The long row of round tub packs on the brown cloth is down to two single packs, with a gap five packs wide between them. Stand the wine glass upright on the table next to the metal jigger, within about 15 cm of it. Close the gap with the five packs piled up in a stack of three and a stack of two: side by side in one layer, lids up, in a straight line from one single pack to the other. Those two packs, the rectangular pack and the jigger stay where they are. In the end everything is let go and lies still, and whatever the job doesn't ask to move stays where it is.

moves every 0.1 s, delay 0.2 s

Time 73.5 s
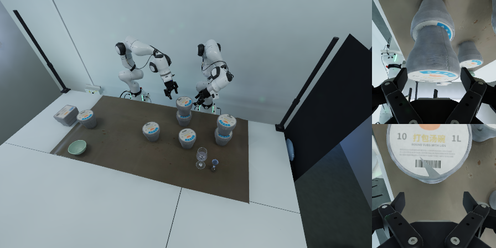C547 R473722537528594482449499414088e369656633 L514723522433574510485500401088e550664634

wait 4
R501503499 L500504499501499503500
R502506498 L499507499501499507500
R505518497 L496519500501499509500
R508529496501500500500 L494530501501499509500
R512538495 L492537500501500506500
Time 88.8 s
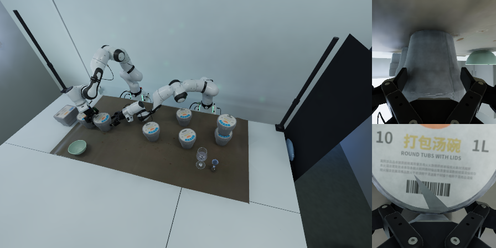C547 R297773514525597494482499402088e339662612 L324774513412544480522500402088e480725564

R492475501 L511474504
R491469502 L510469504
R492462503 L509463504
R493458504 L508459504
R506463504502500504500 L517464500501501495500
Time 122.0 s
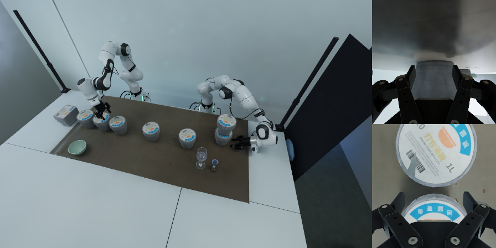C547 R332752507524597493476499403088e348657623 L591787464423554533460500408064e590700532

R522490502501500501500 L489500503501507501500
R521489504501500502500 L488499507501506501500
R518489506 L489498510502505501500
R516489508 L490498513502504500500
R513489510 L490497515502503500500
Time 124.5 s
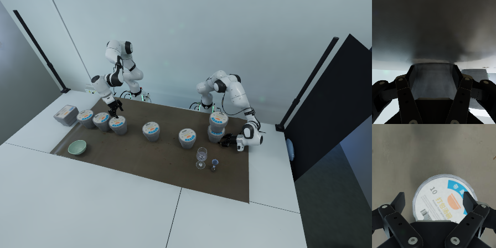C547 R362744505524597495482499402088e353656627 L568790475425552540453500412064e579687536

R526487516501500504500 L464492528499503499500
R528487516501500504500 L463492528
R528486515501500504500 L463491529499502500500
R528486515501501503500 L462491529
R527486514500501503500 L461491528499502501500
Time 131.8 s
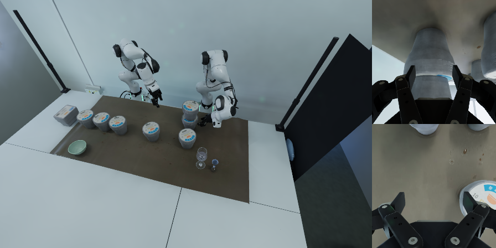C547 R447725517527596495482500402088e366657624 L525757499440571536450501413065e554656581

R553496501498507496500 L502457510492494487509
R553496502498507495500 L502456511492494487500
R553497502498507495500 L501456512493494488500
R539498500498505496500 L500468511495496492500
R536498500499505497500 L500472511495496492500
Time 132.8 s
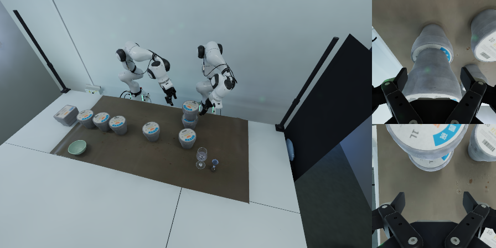C547 R475723520533594491473500404088e373661616 L528732503457588518462501408088e548655608

R521499500499503498500 L499483506498498496500
R520499500499503498500 L499484506498499497500
R519499500498504498500 L499484505498499497500
R519499500498504498500 L499485504498499497500
R518499501498503498500 L499485504498499497500
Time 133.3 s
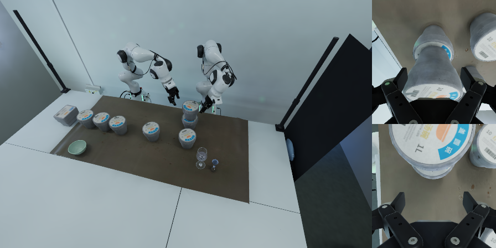C547 R481723520534593490472500404088e375663615 L528728504460590515465500406088e547656613

R517499502499503498500 L499485504498499497500
R514499501499503498500 L499487503
R512499500499503498500 L499489503
R510499500499503499500 L498491502
R509499500 L498492502
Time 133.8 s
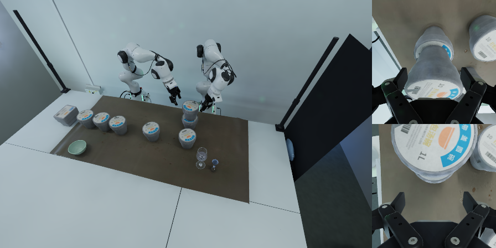C547 R484723520535593489471500404088e376663614 L528726505463592514466500406088e547657615

R509499500 L498492502
R509499501 L498492502
R508499501 L498493501
R506500500 L498494501
R502500499 L499497501
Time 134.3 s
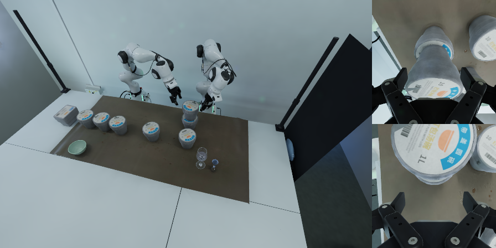C547 R485723520535593488469500405088e376663614 L528725505463592513466500406088e547657615

hold
R498500498
R498500499
hold
hold
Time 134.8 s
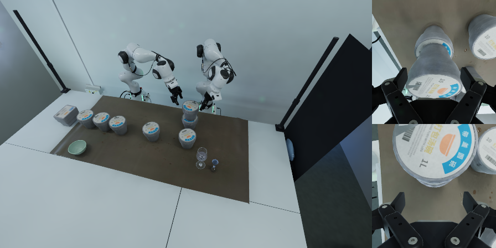C547 R486723521536593488468500405088e377664613 L528723506464592513466499406088e547657616

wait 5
R501506500 L498508500
R502513499 L497515501
R505524498 L494526501
R507534498 L492534500
R508539498 L489538499
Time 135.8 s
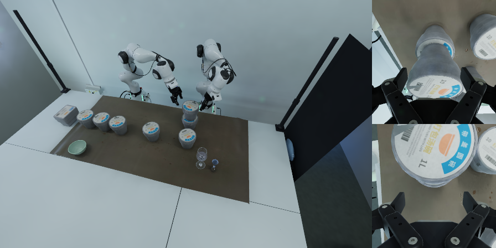C547 R487724520536593488468500405088e377664613 L527725507463592514466501406088e547657616

R509540498 L487538500
R510535497 L485534500
R510530497 L484530500
R512521496 L481521500498499502500
R514513495 L478514500497499503500
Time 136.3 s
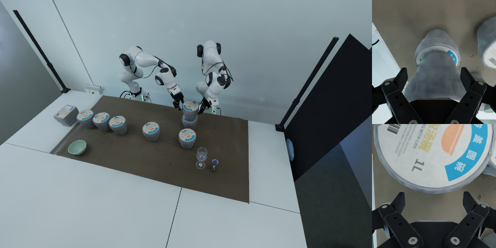C547 R490737519536593488469499405088e380667609 L525737508465593515465503406088e548657617

R515505494 L477507500497499503500
R516500493 L478503500497498503500
R512496493 L482498500497498503500
R509494495 L485495500498497503500
R507489496 L486490500498498504500
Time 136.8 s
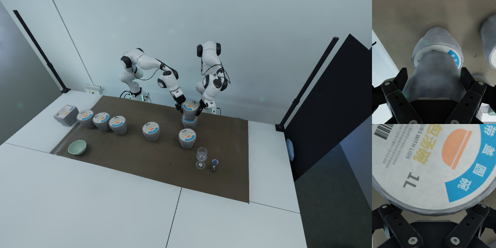C547 R495741518535593487469499405088e382670606 L520742510466593516464503407088e547657617

R506485496 L487486500498498504500
R505479497 L487478500498498504500
R504473497 L487471500498498504500
R503468497 L488464501498499504500
R503464498 L489460502499499504500
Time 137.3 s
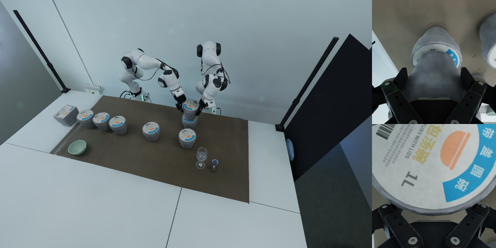C547 R495739517535593488469499405088e383670606 L520740509466593515465502406088e547657617

R503469499 L490466503499499503500
R503475500 L490473503499500503500
R503483501 L490482504
R503488502 L490487504
R503491502 L490490504
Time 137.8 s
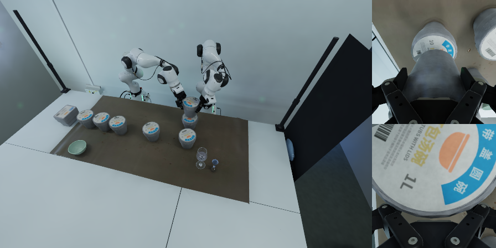C547 R495731516535593488469499405088e383670606 L520731508465593513466500406088e548658619

R502491502 L491491504
R502492501 L491491505
R502493501 L490491505
R502494501 L491492505
R502496501 L491494504
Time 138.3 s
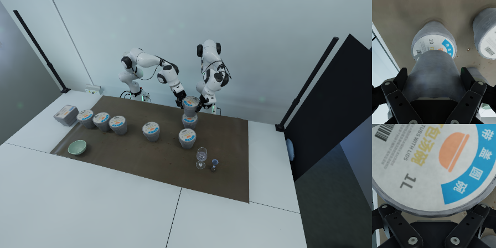C547 R496729517535593488469499405088e383670606 L520730508465593513466500406088e548658619

R502498500 L491496504
L491498503
L492498503
L492498503
L492498503
L492499503
L492499503
L492499503
L492499503
L492499503
L492499503
R496500495 L486498498501500501500
R491500491500500500500 L480498494500500499500
R481500483500500502500 L469498487499500497500
R473501476501500503500 L460500480498501495500
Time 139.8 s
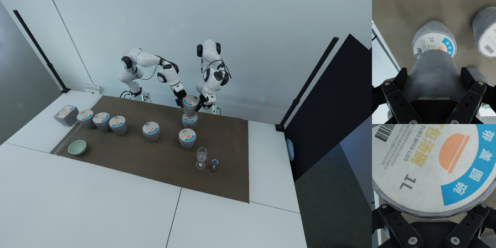C547 R495728517535593488468499405088e383670606 L519729509465593512466500406088e547658619

R467502470501500504500 L453502474498502495500
R464504467501500504500 L449505471499502495500
R464506466500500504500 L447507470501503495500
R465508466500499503500 L446509471501503495500
R466511467500499503500 L446511471502503496500
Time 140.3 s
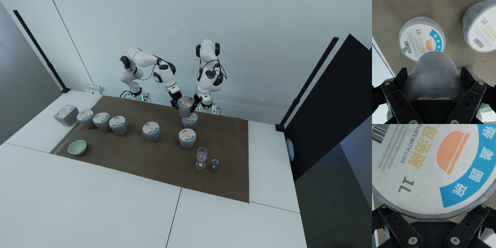C547 R484727511529595490467500406088e381670605 L509728503471595507467497406088e546657616

R467513467500498503500 L445513472502503497500
R469516466500498502500 L447517472501502498500
R472519465500497501500 L449520471
R476525462500496500500 L453525469501501499500
R480529460500496499500 L457528468501500499500
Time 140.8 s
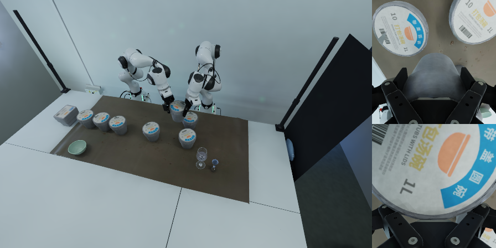C547 R467730503522597492467499406088e378670603 L494730494475597507468498405088e545655604

R484533459500495498500 L461532466
R487536457500495497500 L464535465501499500500
R491538456499494497500 L467537464
R493539456499494496500 L469538464501498501500
R495540457498495496500 L471540465
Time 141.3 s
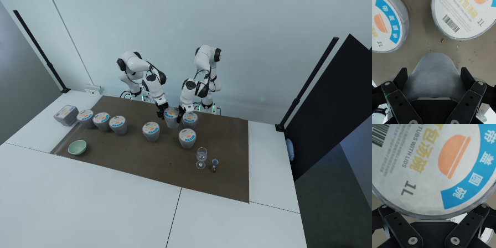C547 R456738492519598494471500404088e376673597 L483739485476597506471499404088e544655590

R495541459498495495500 L471540466501499501500
R497542464498495496500 L473542469500499501500
R498543468498496496500 L475543472
R502542476498497496500 L479543479
R505542482498497496500 L483542485
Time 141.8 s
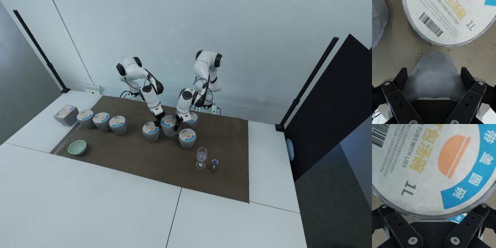C547 R450752482521598495475500403088e375680589 L478752475476597507475500403088e544657576

R507538487498498497500 L486539489
R508535491498498497500 L487536493
R507532494498498497500 L488532495
R507529495498498497500 L489530497
R507525496498498497500 L489526497
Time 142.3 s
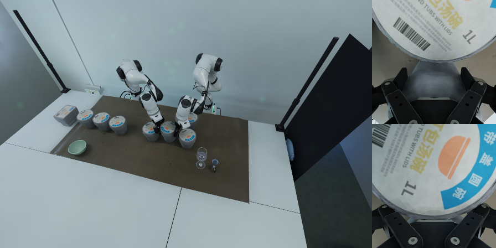C547 R449764477522597495476501403088e376685585 L476764471476597507476501403088e544660567

R506523496498498497500 L489524497
R506521496498498498500 L489521497498502501500
R506519496498498498500 L490520496498502501500
R503516497498498498500 L493517495498502501500
R501513497498499497500 L496514495498502501500
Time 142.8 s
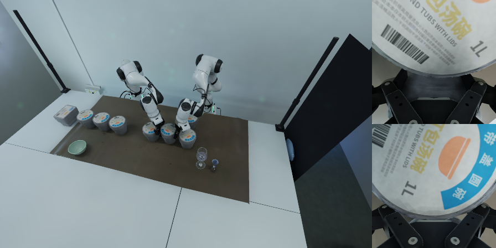C547 R449770477522597495476500403088e376686584 L476770472476597507477502403088e544661565

R499511498498499497500 L497512494498503501500
R497510498499498498500 L498511494498503501500
R496508500 L499511494498503501500
R496507500 L498511494498503501500
R496507500 L499511494498503501500
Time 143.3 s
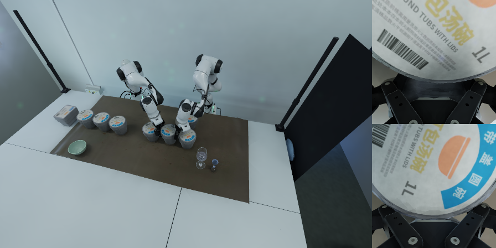C547 R449771477522597494476500403088e375686584 L476771471476597507477502403088e544661564

R497507500 L498511494498503501500
R497507500 L498511494498503501500
R497507501 L499511494498503501500
R499505502 L499511494498503501500
R500503503 L499510495498503501500
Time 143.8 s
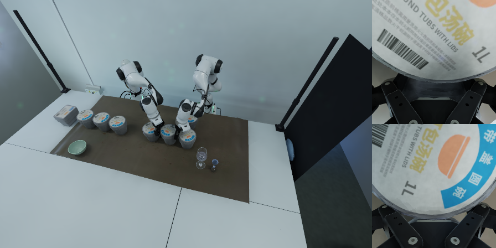C547 R448772477522597494478499403088e375686584 L476771471476597507477502403088e544662564

R501501503 L500508496
R501500503 L501504497
R500499503 L501501498
R500500503 L502500499
R500500502
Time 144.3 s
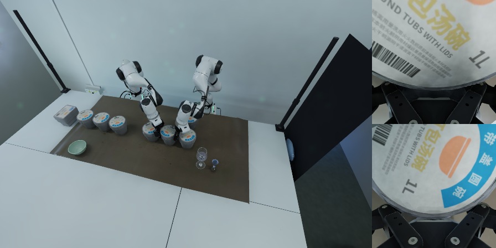C547 R448773476524597494478499403088e375686584 L475774470475597506474500403088e544662563

R500500502
R500500502
R500500502
R500500502
R500500502
R500500502
R499500502
R495496503 L506497498
R491493504 L510493497
R489486504 L511487497
R487479504 L512480497
R486471505 L512470498
R486466505 L513461499
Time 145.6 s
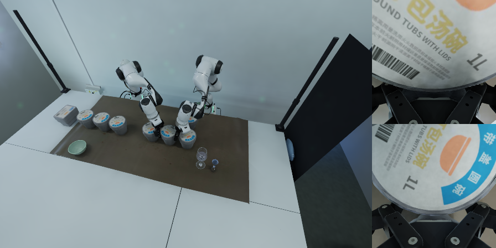C547 R448772477525597494478500402088e374686584 L476773470475597506474499403088e544662563

R487460505 L513452501
R488457504 L512447502
R498460509 L519450510501500498500
R508465513500498501500 L526456517500500496500
R518477518500498502500 L535469525500500495500
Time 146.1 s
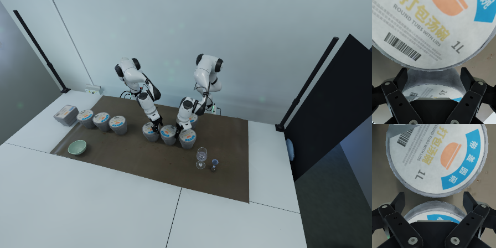C547 R446760479525597494479500402088e373681588 L479763468476597505473499404088e544660567

R525487522500497502500 L542479531499500493500
R528494524500498503500 L547489536499500493500
R528499526500500503500 L550494540499501493500
R525501527500502503500 L551495541499501495500
R522501528500503503500 L551495542499500496500
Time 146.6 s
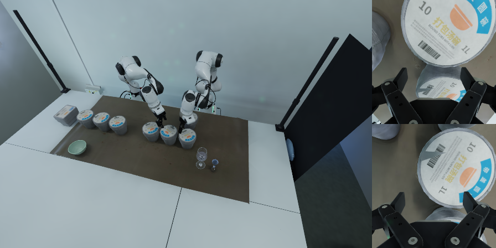C547 R456752486526596496484500401088e374678591 L488754474481598505472500404088e545657578

R520501528499504503500 L550495542
R519502528498504503500 L547495543500499501500
R519503528497505502500 L544496544501498504500
R519504528496505502500 L542497545501498506500
R519505529496504501500 L540499545502497507500
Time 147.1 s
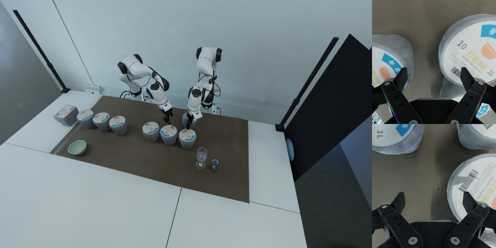C547 R468753498527596499485503401088e378676594 L505755484487599504470500404088e546655592

R518506528496504501500 L538500545502496507500
R509504519497504502500 L526498535501497506500
R507504516497504502500 L522497533501497506500
R506503513497504502500 L518497530501497507500
R507502511497504501500 L517497529501497507500
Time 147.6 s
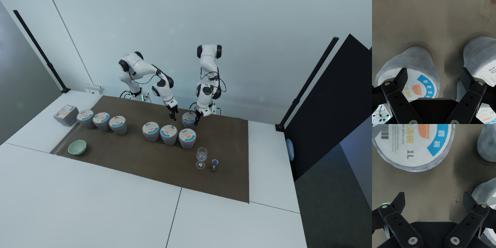C547 R478755510528596498484503401088e379673599 L519757495482598506472501404088e548655604

R504502508497504501500 L514496525500497506500
R503501507496503502500 L512496523500497506500
R501500505496503502500 L509495521500497506500
R501500504496503502500 L507495520500498506500
R500500503496504502500 L506494519500498506500
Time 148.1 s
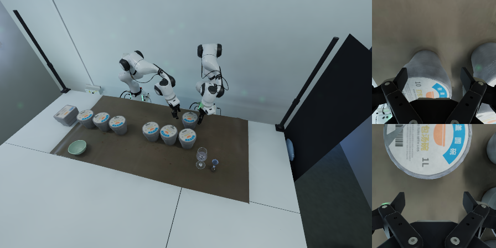C547 R483757515529596498483503401088e380672601 L525758501478597507474501403088e549656610

R499500502497504502500 L505494518500498505500
R499500501497503502500 L505494517500498505500
R498499500496503502500 L504494516500498505500
R499499499496503502500 L503494516500498505500
R497499498496503502500 L501493514500498505500
